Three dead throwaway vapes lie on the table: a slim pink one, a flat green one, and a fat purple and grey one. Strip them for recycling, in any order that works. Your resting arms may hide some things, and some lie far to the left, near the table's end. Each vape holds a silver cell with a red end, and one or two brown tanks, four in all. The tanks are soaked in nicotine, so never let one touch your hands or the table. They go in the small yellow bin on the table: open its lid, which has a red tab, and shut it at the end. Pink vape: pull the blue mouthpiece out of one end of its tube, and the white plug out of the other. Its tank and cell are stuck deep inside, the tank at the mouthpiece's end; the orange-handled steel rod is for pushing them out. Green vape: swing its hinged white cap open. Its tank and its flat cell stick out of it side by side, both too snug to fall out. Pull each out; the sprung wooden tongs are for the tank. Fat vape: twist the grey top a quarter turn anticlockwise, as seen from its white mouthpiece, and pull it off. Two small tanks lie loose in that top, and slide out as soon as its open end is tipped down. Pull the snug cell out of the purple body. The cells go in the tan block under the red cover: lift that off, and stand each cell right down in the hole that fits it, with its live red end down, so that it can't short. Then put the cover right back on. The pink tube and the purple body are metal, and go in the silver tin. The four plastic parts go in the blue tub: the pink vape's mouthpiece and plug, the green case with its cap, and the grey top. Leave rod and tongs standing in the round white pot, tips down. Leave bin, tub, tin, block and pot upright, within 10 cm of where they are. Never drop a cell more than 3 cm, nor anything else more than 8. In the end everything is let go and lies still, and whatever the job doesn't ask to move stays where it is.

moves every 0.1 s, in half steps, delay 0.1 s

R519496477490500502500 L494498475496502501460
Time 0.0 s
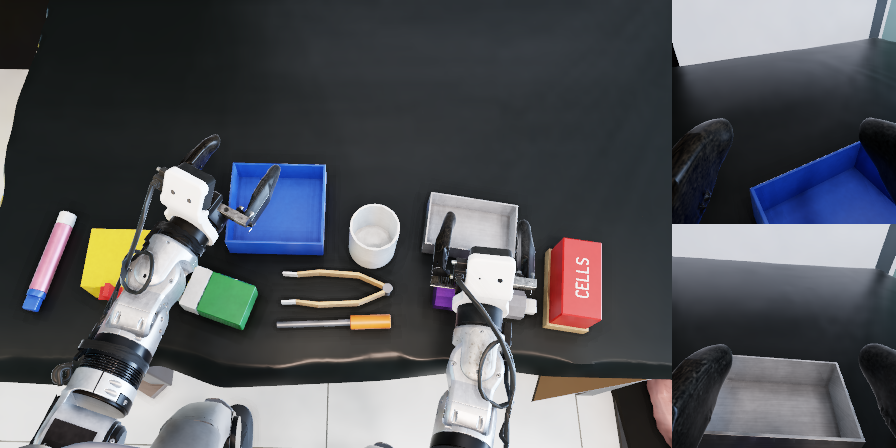C568 R544667319518507598598492483071e523650230 L472659337548506588588501452070e438647253

R538494453483500504500 L487496450492504500460
R551484440479500507500 L486486436490506501460
R539482459487500507500 L493480456493504498463
R536482456484500508500 L491480455496504499476
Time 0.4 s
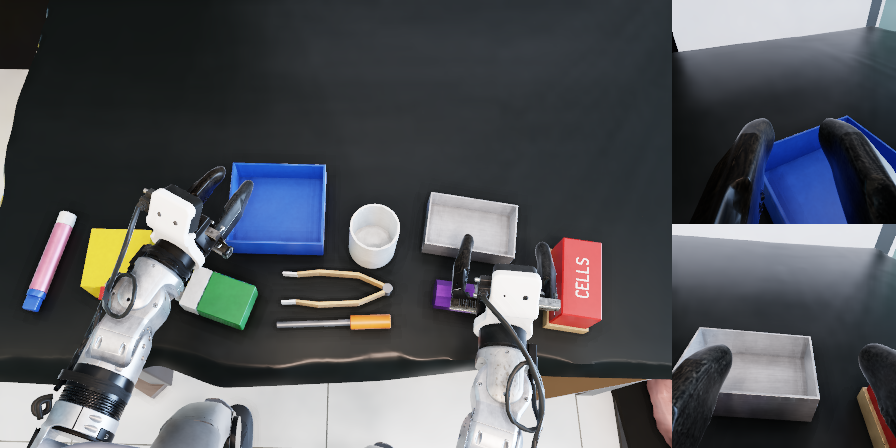C568 R550667310517519597599493485071e526650223 L469660328549512586587499451006e434648244

R542484446480500509500 L482486445494504500494
R551482431473500509500 L475486434494504500500
R534486454483500506500 L487484456497504497500
R534490456481502507500 L482484455497504497500
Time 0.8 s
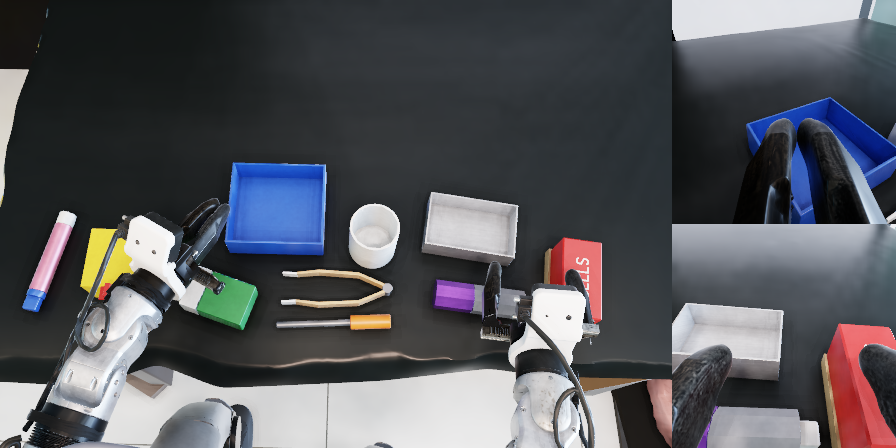C568 R556665300514533593599496487071e532648216 L465658317550515585586497449000e429647234

R541494450477504508500 L471490443494504500500
R547494443473506509500 L465490437494504500500
R545504449472506511500 L463490437494500501500
R546514455469506510500 L459494436491496504500
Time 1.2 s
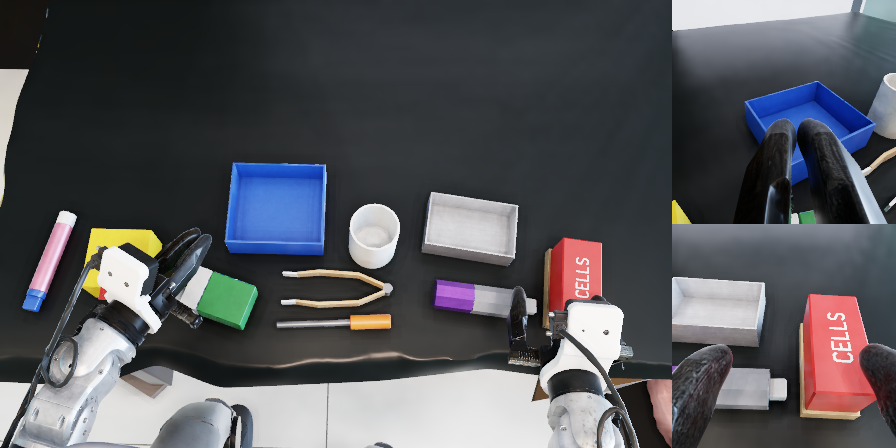C568 R562665293513546588599498487071e536645214 L460658308551520584586496448000e426644225

R546518461471506509500 L460494440491494506500
R532512473481506507500 L455500443491494506500
R521506484493506504500 L449510445489494507500
R515498492 L448512449489494507500
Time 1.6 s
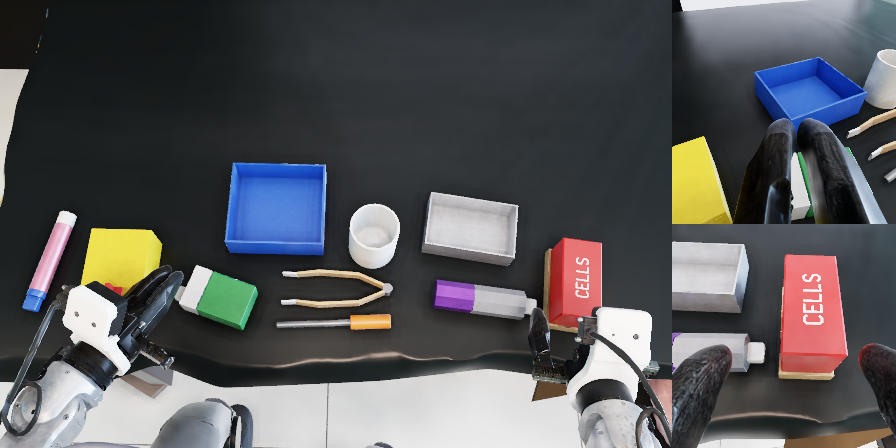C568 R565667289511558581599501486071e540642214 L452659297547528584588496452000e423638215

R515496494 L446522458490492509500
R515496494 L444530465490492509500
R515496494 L443538469488492509500
R511496495 L457530478489494507500
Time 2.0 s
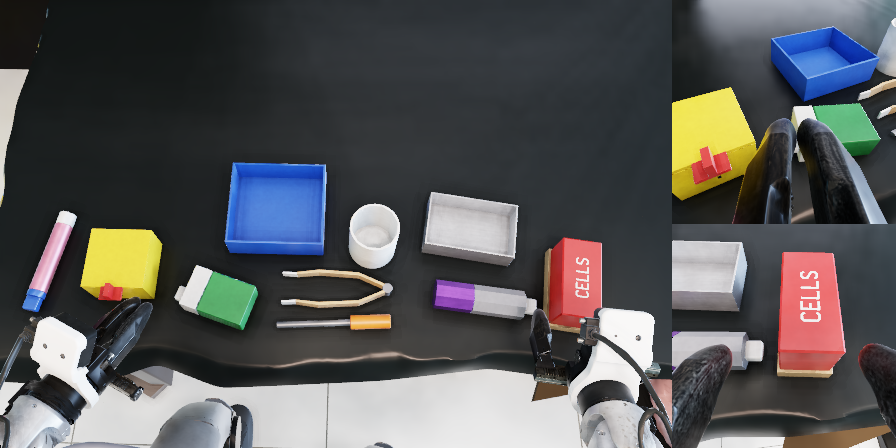C568 R566667289512557581599501485071e540642213 L444664291542535584590498455000e422634210

R507498496 L464528489491494506500
R503500497 L467530494493494506500
L467532494491494506500
L469528493493496506500
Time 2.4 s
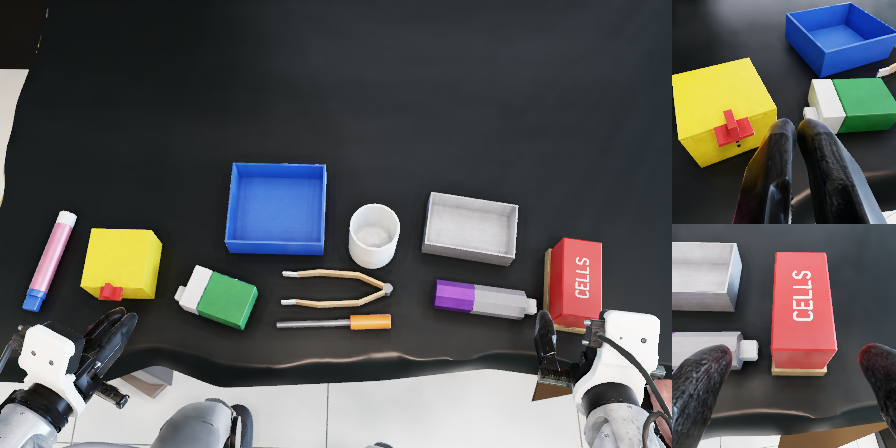C568 R567667288513557581599501484071e540642213 L440668290539538584591498458000e421633210

L474524494493496504500
L476522494495496503500
L478520493495496505500
L478518493495496505500
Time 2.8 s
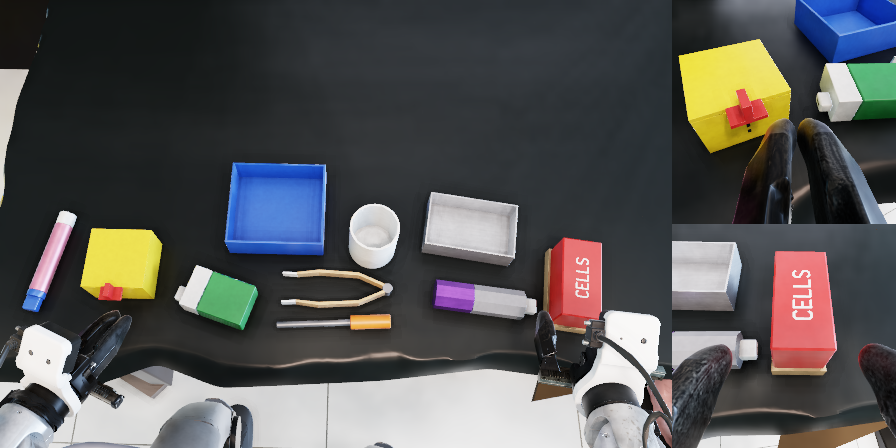C568 R567667288513557581599501484071e540642213 L437671290538541583591499459000e421634211

L478518493495496505500
L478516493495498503500
L482512492495498503500
L486506493
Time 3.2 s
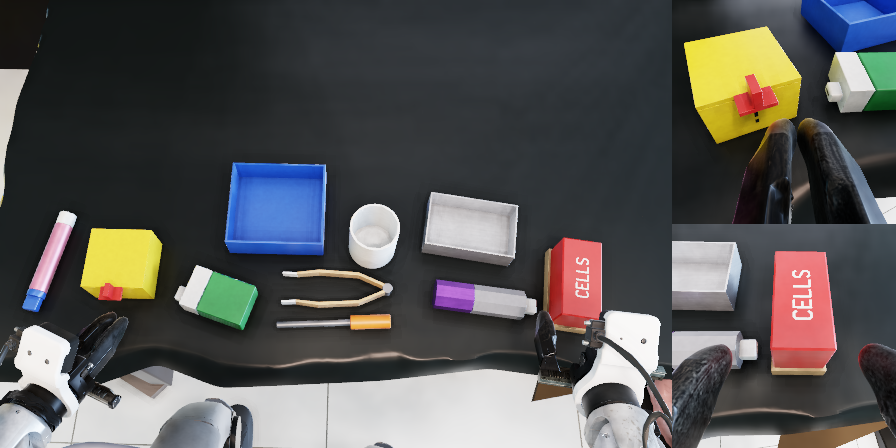C568 R567667288513557581599501484071e540642213 L436673291537542583591499459000e421635211

L488504493
L490504492
L490502494
L493502496
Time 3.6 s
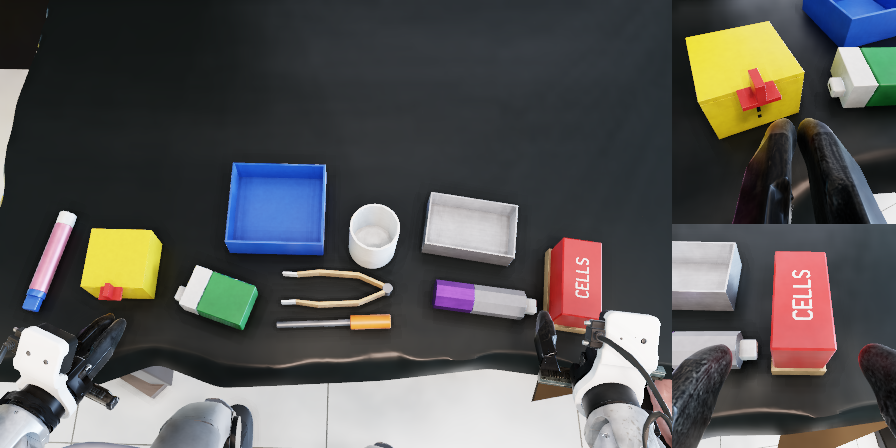C568 R567667288513557581599501484071e540642213 L435674290537543582592500460000e421634211

L495502497
L497502497
L498500499
hold
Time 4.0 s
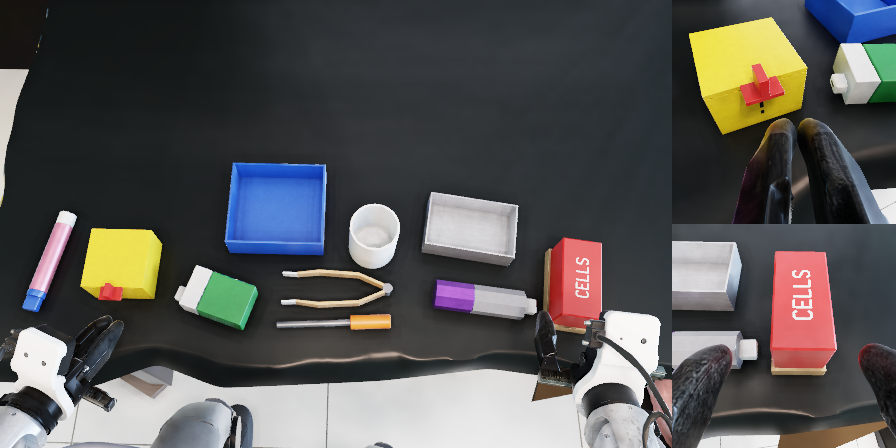C568 R567667288513557581599501484071e540642213 L434674290536544582592500460000e421634211

hold
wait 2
R511514518500502500500 L495514520
R519530534500504498500 L488526540
R519542543 L487526545
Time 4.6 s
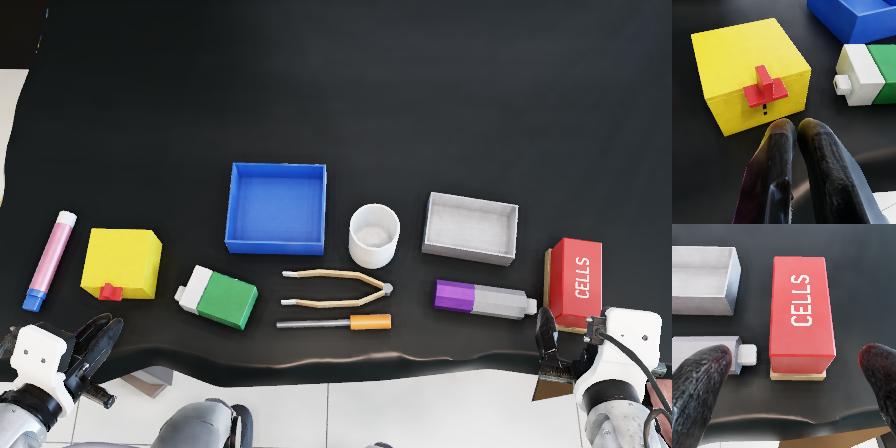C568 R569668292513556582599501483071e540642216 L434675294536543583592500460000e420635213

R510546539 L491514539
R505544538 L496480526
R504542540 L497448519
R503530526 L502426532
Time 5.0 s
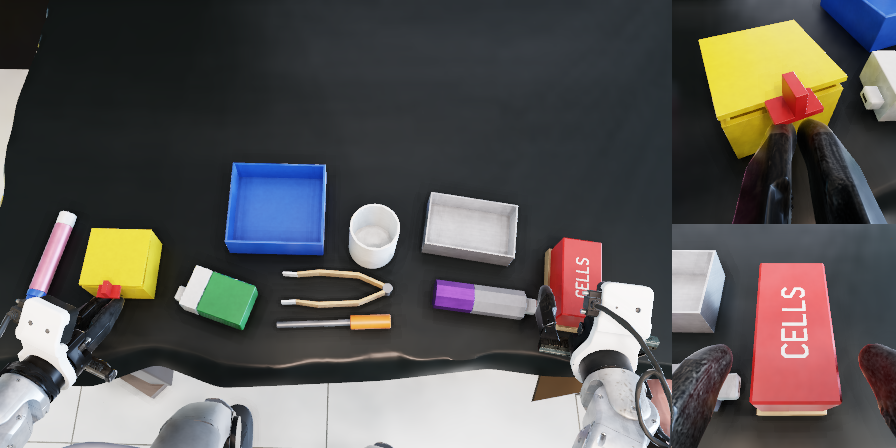C568 R571674299515556581598500482071e541643223 L433673299536545582592500460000e418637219

R499520511 L503428543
R494510501498498500465 L501436553
R493504504499498502465 L502438557
R493502504499498502479 L502450564
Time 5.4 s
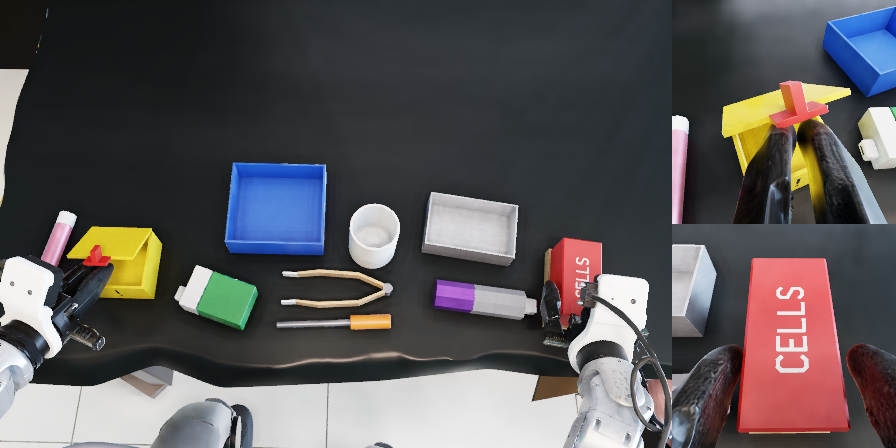C568 R571676300514557581598500482046e541643225 L433661307537544582591500459000e414636225

R497504503498500500490 L499460568
R496504501500500500490 L498478575
R496504501500500500490 L493496576
R496480501 L492506550
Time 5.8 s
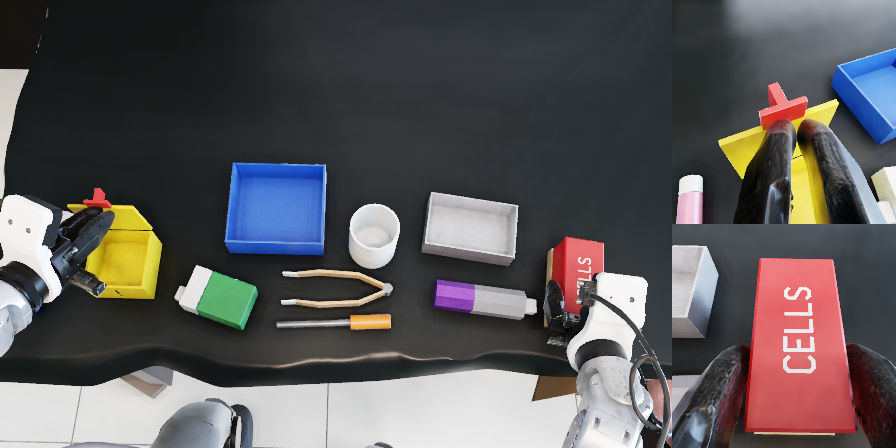C568 R571676300515557581598500482046e541642226 L435656321537544582591499459000e412637236

R496460501 L493508520
R515444500500506502490 L479492483497498503500
R537438501504514501490 L467472459495498503500
R541450500504516499490 L469462460
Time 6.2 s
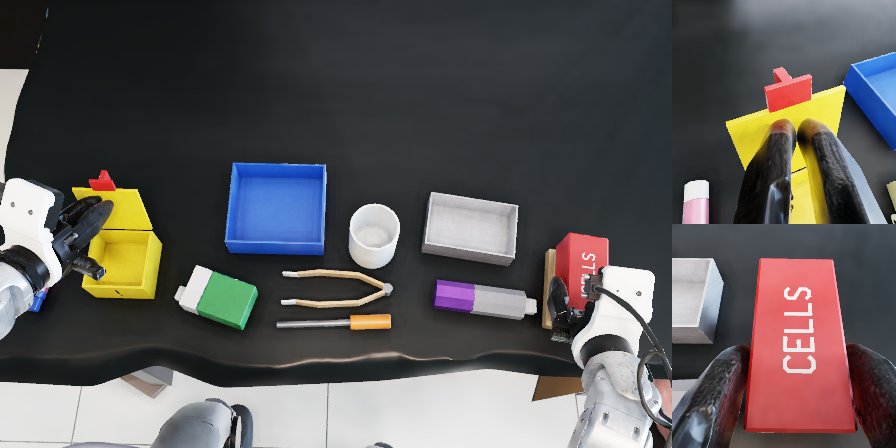C568 R573670300516559579598501479046e542641226 L431657318535549580592499461000e411635238

R557468498504520499490 L472468478492498502500
R573482496502526500490 L466480488484498504500
R585490495502528500490 L462490489479496505500
R582512491501530498490 L454502489473494507500
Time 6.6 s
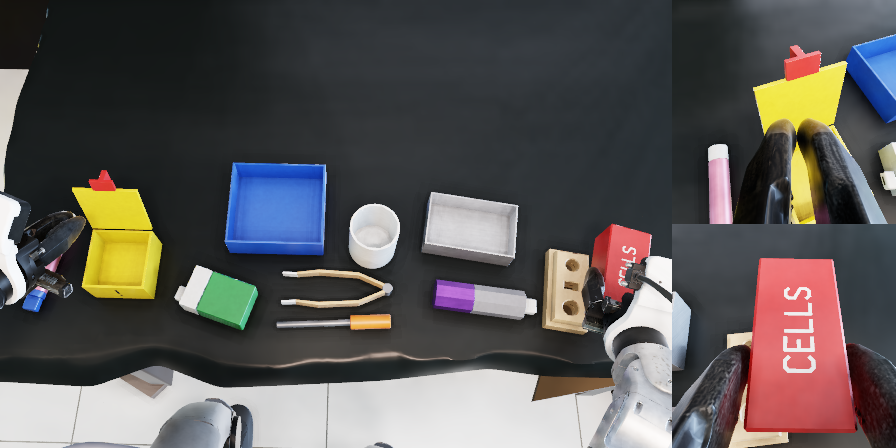C568 R584667300527558576594502465046e545639230 L425654313533558574592497461000e406630236

R580532490501530496490 L446510491468492506500
R556528492501522496490 L456508497476492504500
R530532495501512498490 L457516503474492504540
R512534499 L453524504470492505540
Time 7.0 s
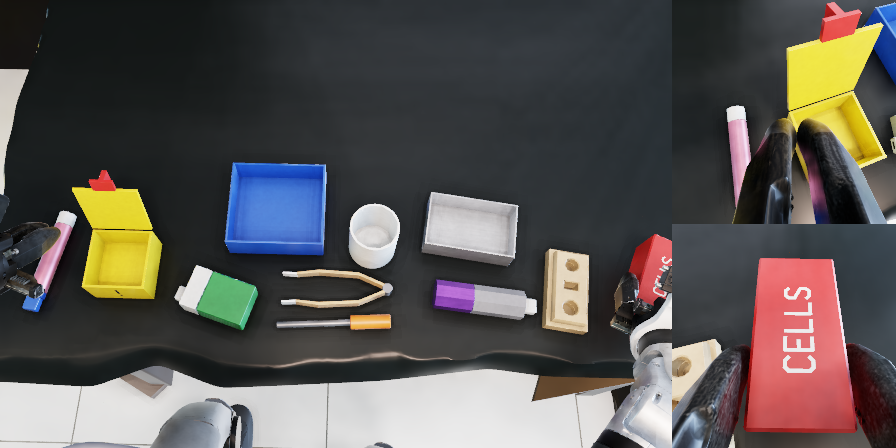C568 R592673299536559572589501455046e545637234 L419656311529570565593495464011e404625240

R509538502 L452532504464490511533
R507540502 L455536503462488512514
R505524503 L462536504462488514500
R503508503 L463538501461488516500
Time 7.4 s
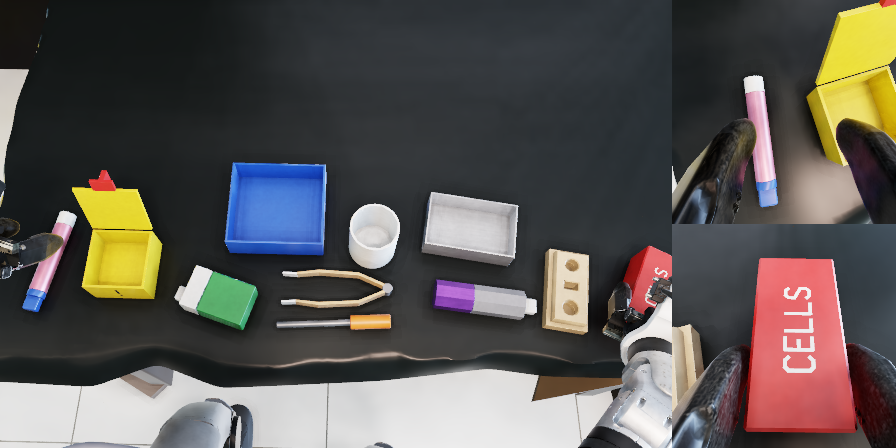C568 R593680299538558573588501453046e544637236 L413662312522584549595493469044e403621249

L465538501461488518500
L467538498461488518500
L472528495472490513500
L474524494474490513500
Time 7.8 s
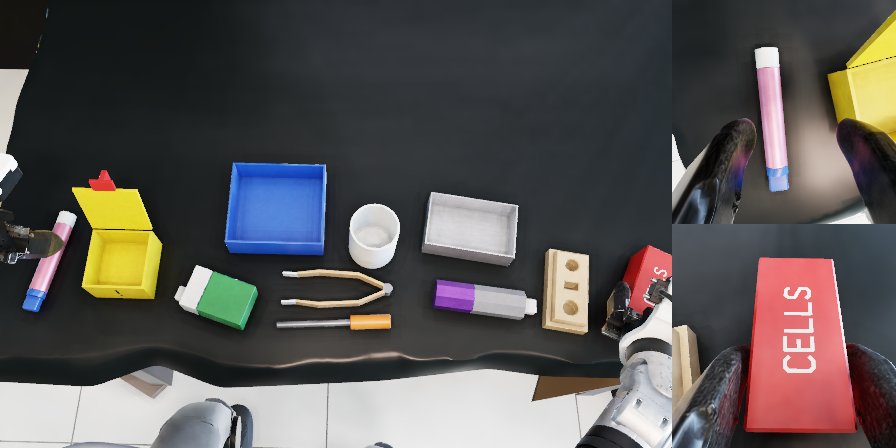C568 R593680299538557573588501453046e544637236 L411669312513595528596495474044e406618260

L479518499479490514500
L480514503479490514500
L483512496484492510500
L483510498486494510500
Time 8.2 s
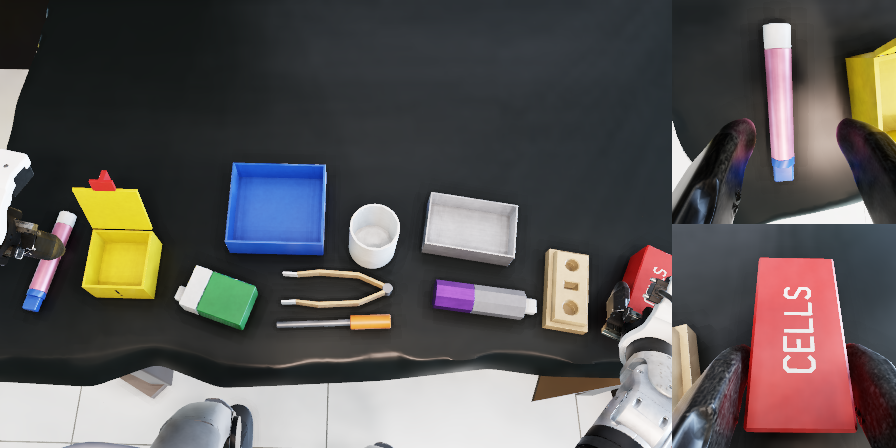C568 R593680299538557573589501454046e544637236 L409672312507598517597497477044e410617266

L488510501484494510500
L491510504482492511500
L486510502483492513500
L484506500490494509500
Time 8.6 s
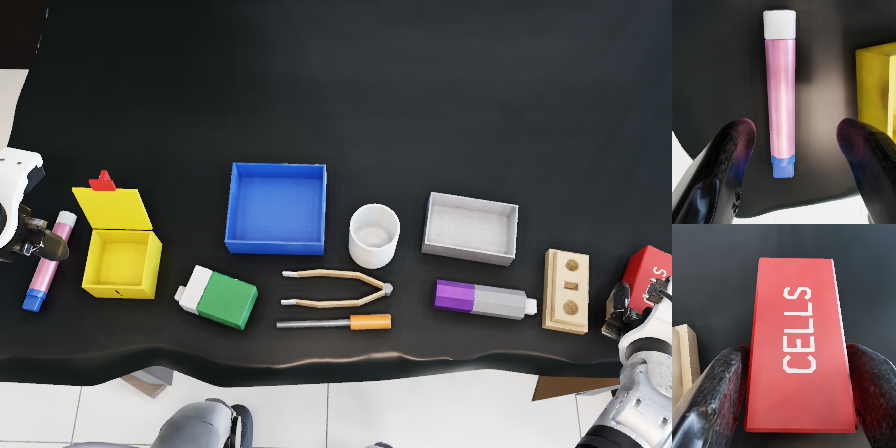C568 R593680299538557573589501454046e544637236 L410675312502600507598499479044e413617270

L484498502498496507500
L489492507
L494490510
L495490512
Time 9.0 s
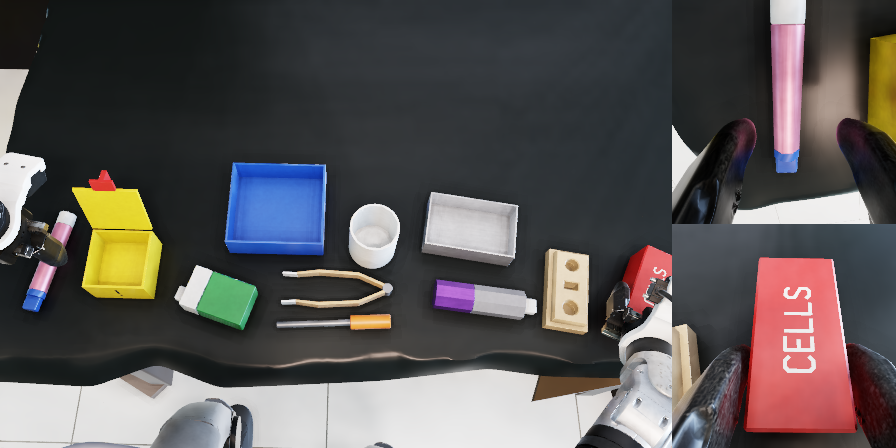C568 R593680299538557573589501454046e544637236 L409675311501600505598500480044e414617271

L495490512
L494490510
L495494505
L497496503
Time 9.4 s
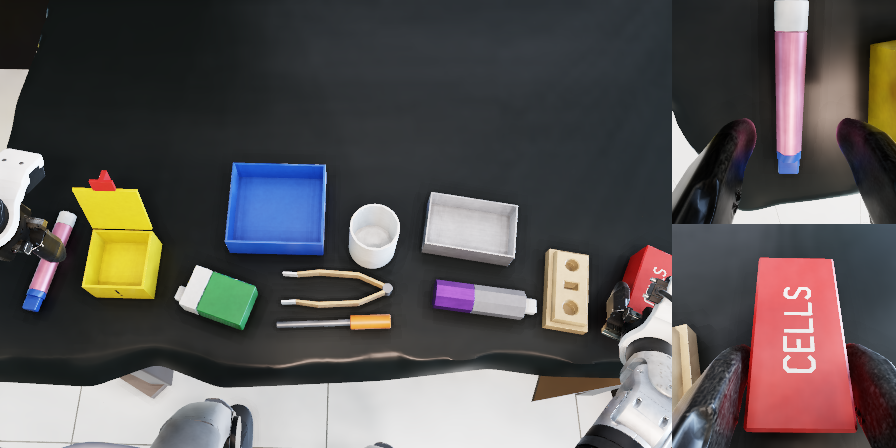C568 R593680299538557573589501454046e544637236 L409674312501600506598501480044e414616272

L497498503
hold
hold
hold
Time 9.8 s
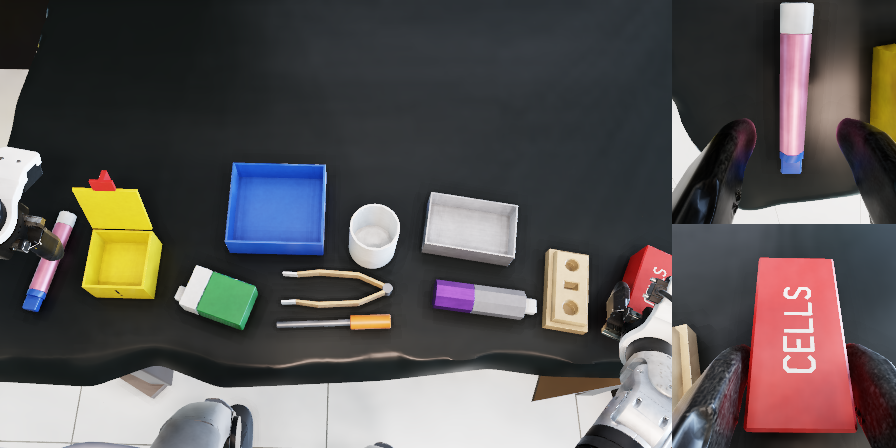C568 R593680299538557573589501454046e544637236 L408674312500600507598501481044e414616272

hold
R500500500500500500519 L502522508
R500500500500500500519 L504544517
R500498500500500500513 L502558514
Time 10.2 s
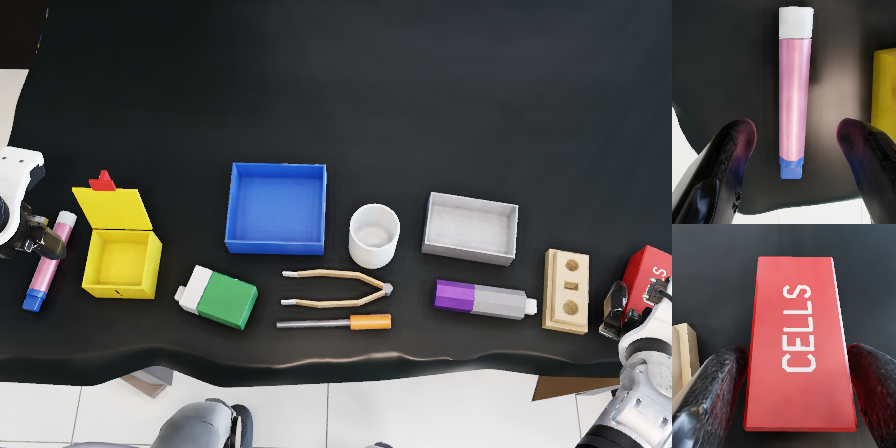C568 R593680299537558572589501454063e544637236 L409679315501600507598501480044e417618274

L495560505
R495468495 L491538498
R489440488501498498500 L493518498
R486422487 L496504499
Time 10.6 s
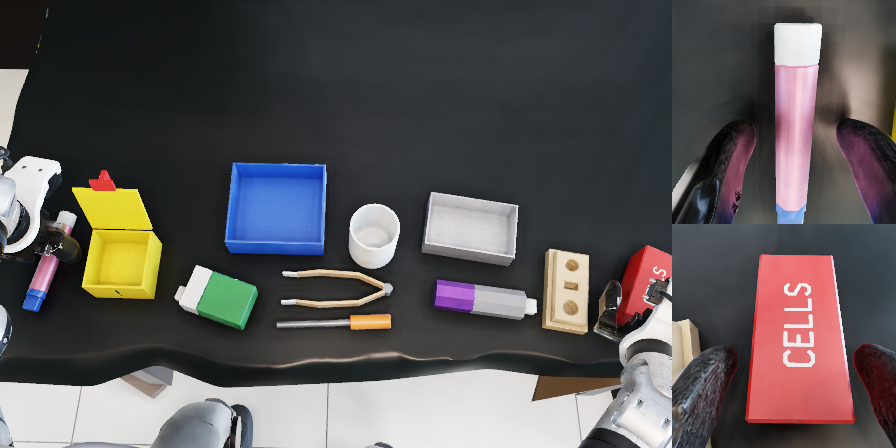C568 R592675297537559572589500455064e544638233 L408684315500600507598501481044e421620276

R474428494507494496500 L500504498498502500465
R463440499509490496500 L504502499498502500465
R455452501509486496500 L503502497498502500479
R450460505511484495500 L503502497498502500490
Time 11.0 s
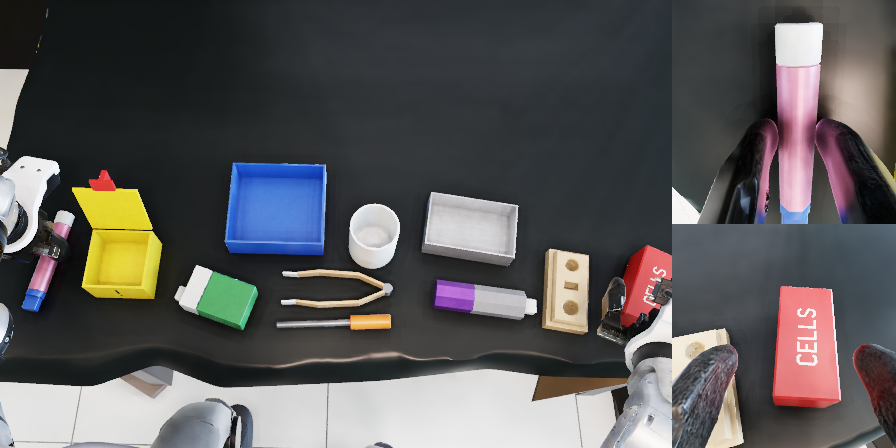C568 R587666296534555576592498460064e543640227 L408685315500600507598501481020e422620276

R448466505511484495470 L504502499498502500490
R446466506511484495470 L501502498498500500490
R448468505511486493483 L500472498500500498490
R448474505509486494500 L501442496
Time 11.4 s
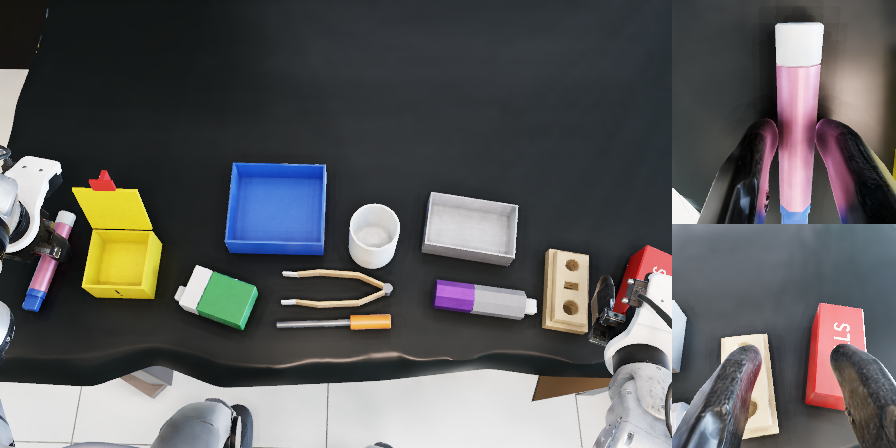C568 R576660297528549583595496470035e541642223 L407682314499600506598503480020e420619275

R462482504505492497500 L506444499
R461484502505490497500 L519456487504504483490
R453484502507490496500 L524466471505504472490
R445482502509486496500 L530462465511508462490
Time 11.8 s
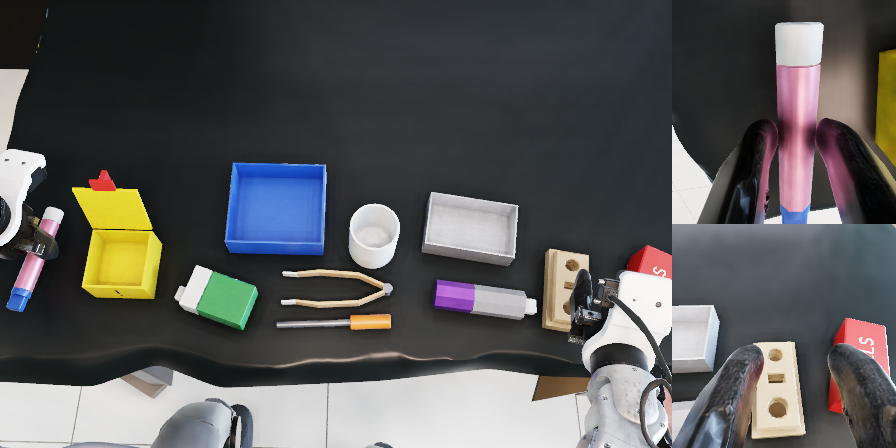C568 R568657298523545586597493477035e539644220 L407676309507600505598494479020e412616269

R441478505509486496500 L546462472513510455490
R443480504507486494500 L551458481517510452490
R441482505507486494500 L551454489519510452490
R441486503507488494500 L552450495518510450490
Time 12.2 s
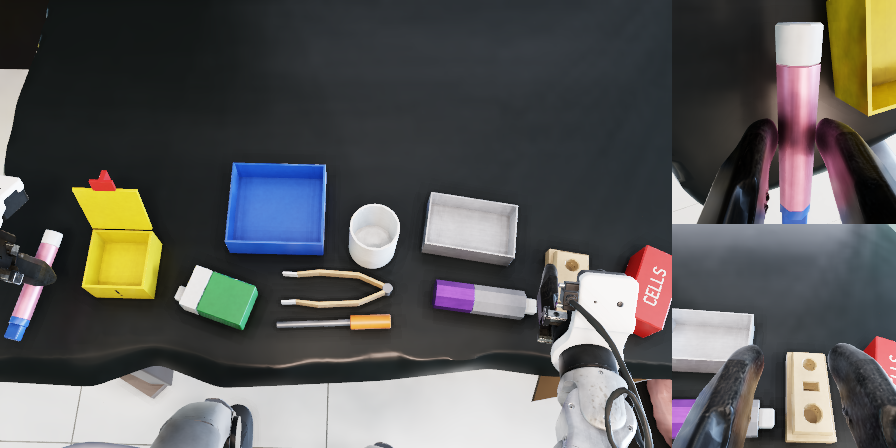C568 R558653299517540590599490486035e537645218 L414671302533594509592470474020e405614260

R441486503507488494500 L553446499519510452490
R443488504507488494500 L555444505517510452490
R443488504507488494500 L555444507517510452490
R443490504509486496500 L554444511517510454490
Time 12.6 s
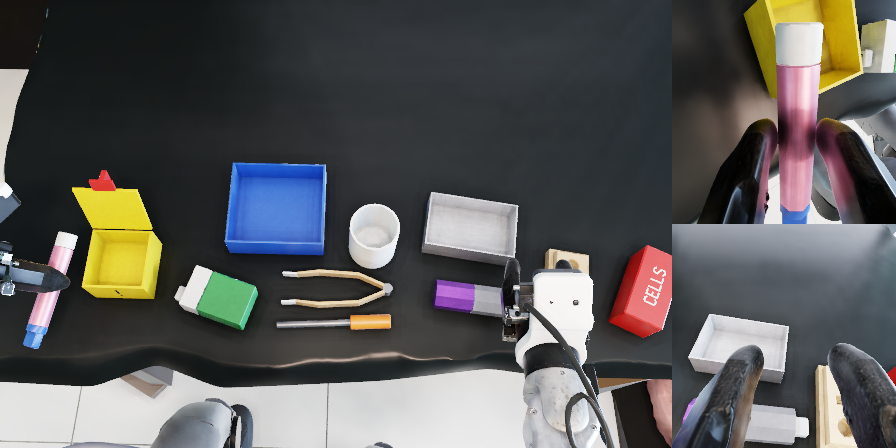C568 R549651300511537592599487493035e536646217 L422665301555583512581451468020e403613256

R441488503509486496500 L554444511515508455490
R441488505510486498500 L560444516515508455490
R441488505512486497500 L562446517513508453490
R441492505512486499500 L564446523509502454490
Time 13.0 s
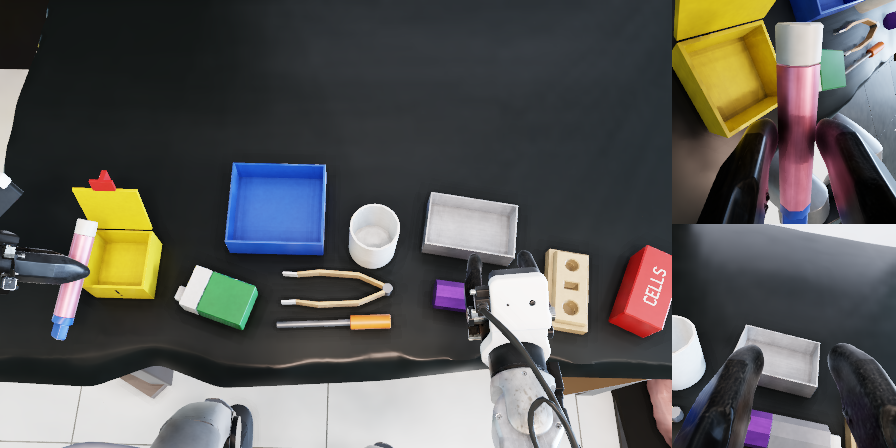C568 R537649302502530595599485503035e533647216 L433657302577563513562433459020e404616256

R439492503512486499500 L562448525505496455490
R439490503512486499500 L564452525499490455490
R439490503512486499500 L563452527494484454490
R439492505512486499500 L566454531493482456490
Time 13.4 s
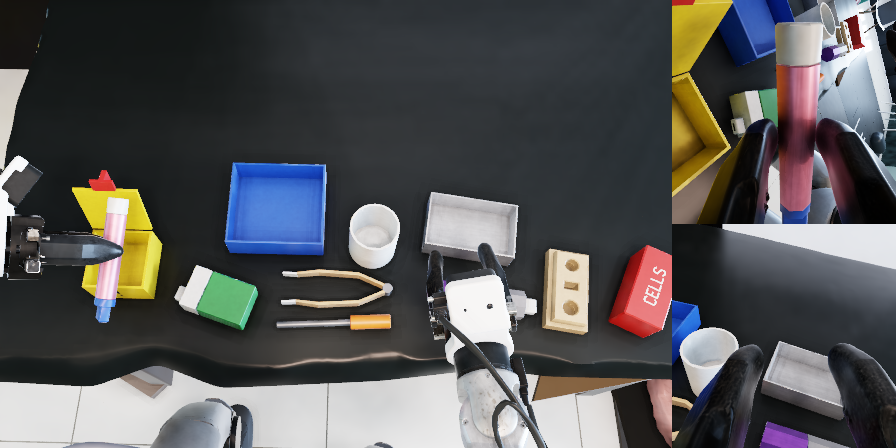C568 R528648302494525597598483510035e532648215 L443652306588544516547420463020e406620258

R439494505512486499500 L567454535493482456490
R439496503512484499500 L569456536495484456490
R441498503510484499500 L570458538494484454490
R443500502510486499500 L570464538493484456490
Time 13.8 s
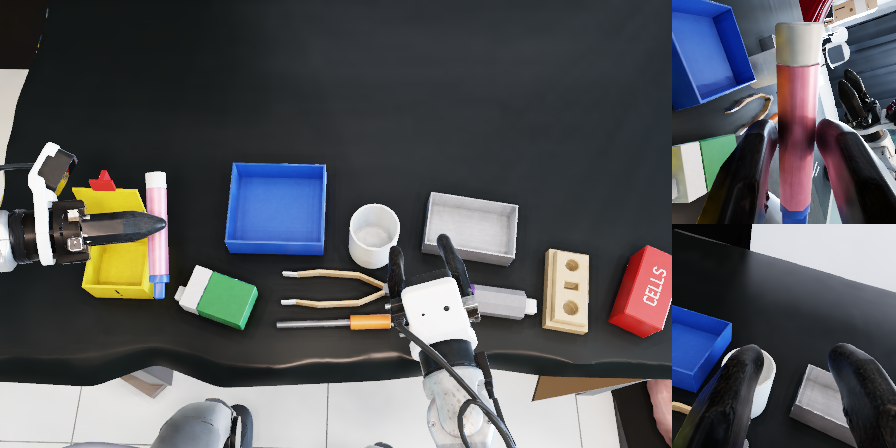C568 R517646304484518597596480519035e530648215 L457647311595523523529409472020e412628261

R443500504510486499500 L570466538493482456490
R461500502508490500500 L544472526496488470490
R463500501508490500500 L542474528498488469490e529520507
R459498502508490500500 L552476534498486468490
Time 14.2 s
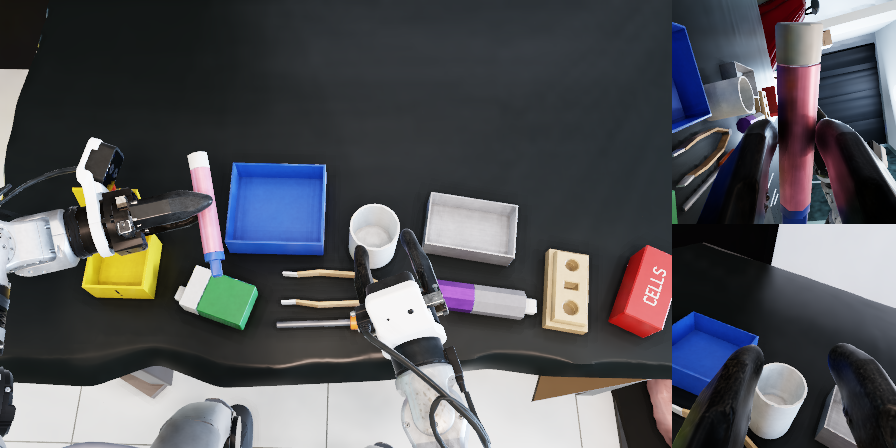C568 R509646304477513596594477526035e529649216 L467645316595507529514403478020e420635263

R466500503506492500500 L550480526498488469490
R465500501507490502500 L548484527498488469490
R467502500509490502500 L549486529499488471490
R467500500509490502500 L553488528496490470490
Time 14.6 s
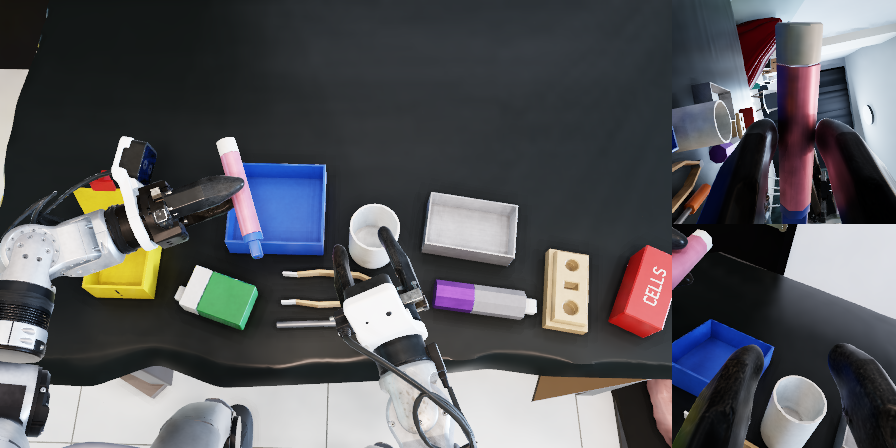C568 R503646305470508595591474531035e529649217 L479645321592490537496402482020e427638264

R477500500504494501500 L527488518499494482490
R482498501502496501500 L522492515500494485490
R484498500502496501500 L524490513500494485490
R484500500503496503500 L528490513502494483490
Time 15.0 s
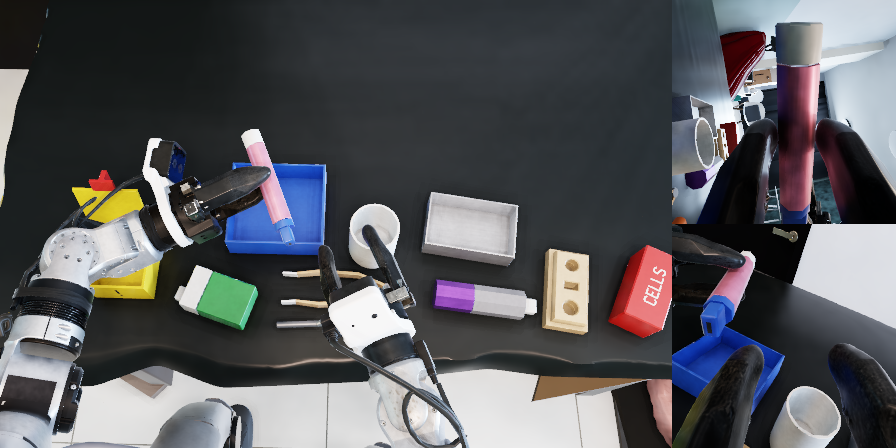C568 R500646305467507594590473534035e528649218 L483646323590484540489402484020e432640265

R484500500505496503500 L524488513502496485490
R485500500 L519490510501496487490
R487500499502496501500 L517490508501498487490
R489498499 L517488508501498487490
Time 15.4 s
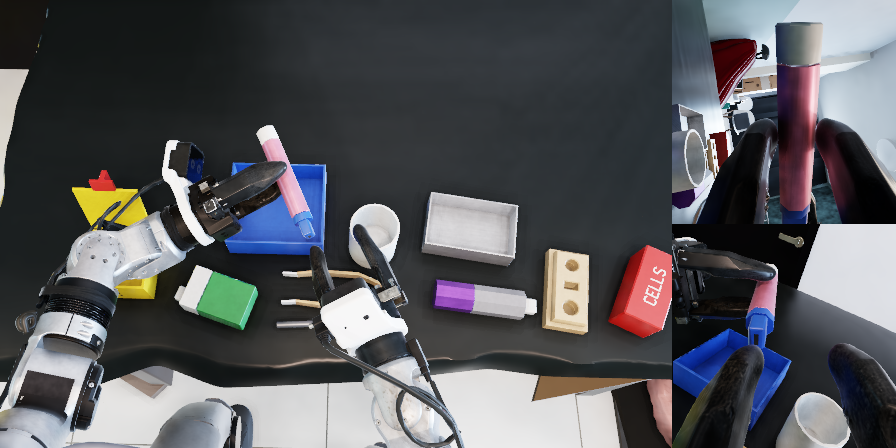C568 R498647305465505593589472535035e528649218 L486646324588480542485402485020e435640266

R490498501503498503500 L518488508501498489490
R489500499 L518488506501498489490
R492500500 L512486505504498491490
R494498500 L507486502504500493490
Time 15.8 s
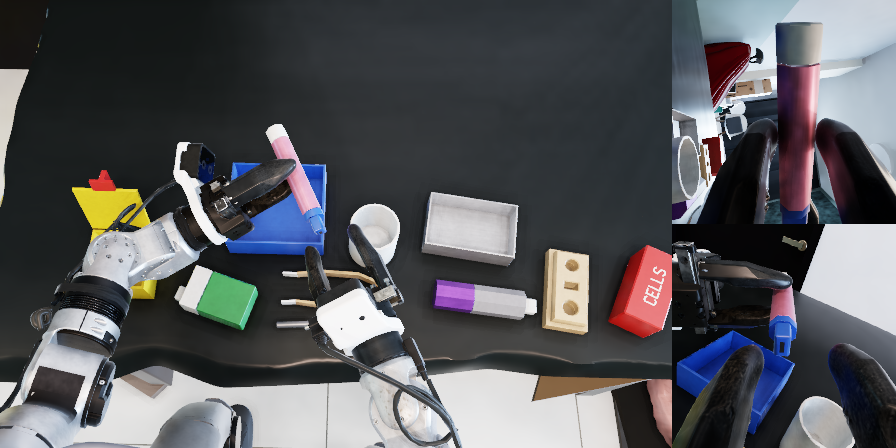C568 R497647305463504593589472536035e528649218 L489647326587477544482403486020e437640267

L504486501505500495490
L504484501503500495490
L504482501503500495490
L504482501503500495490
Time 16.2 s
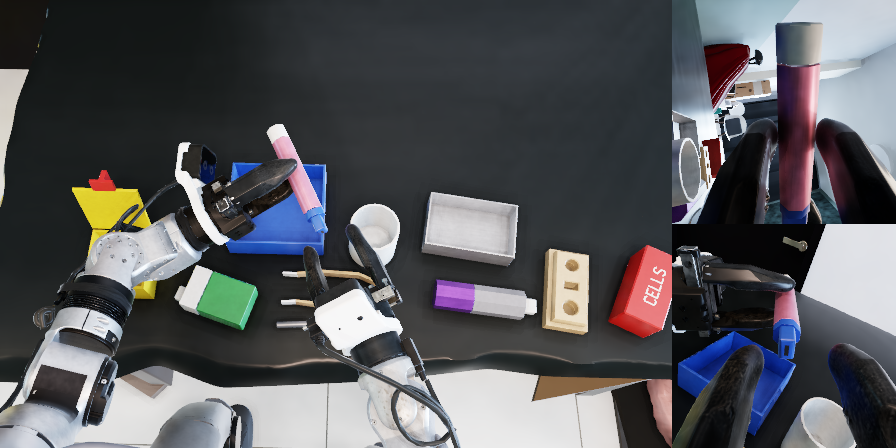C568 R497646305464504593589472536035e528649218 L489647326587477544482403485020e438640267

L502486501503500495490
L500492500
L500494500
L500496500
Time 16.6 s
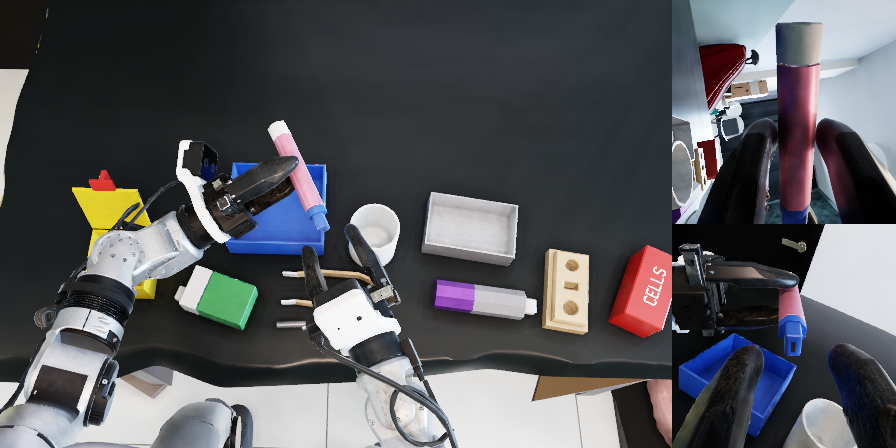C568 R496646305464504593589473536035e527650218 L489645326586475544480403484020e438640267

hold
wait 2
R495500514
R492502525
R490506534
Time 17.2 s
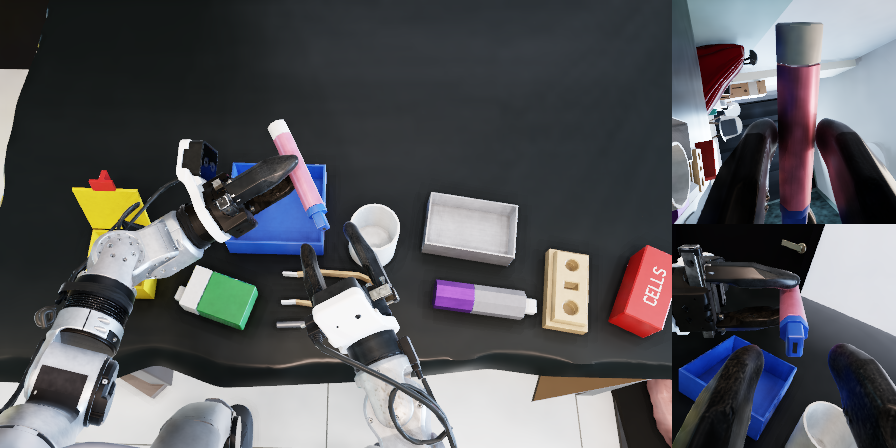C568 R496646307464502593589473536035e527650220 L489645326586475544480403484020e438640267

R490510534
R493508522
R498506509
R500504502500500498465
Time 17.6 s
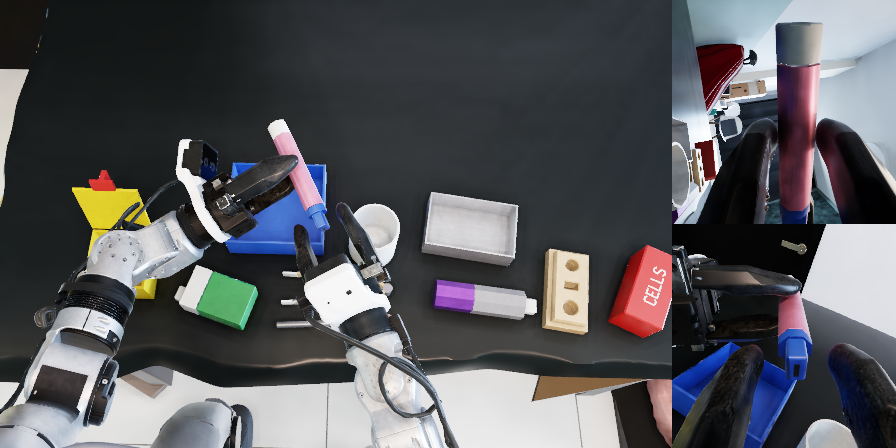C568 R494647311464503593589473536035e525650224 L489645326586475544480403484020e438640267

R500500502500500500465
R500500502500500500481
R500500502500500500491
R500500502500500500491
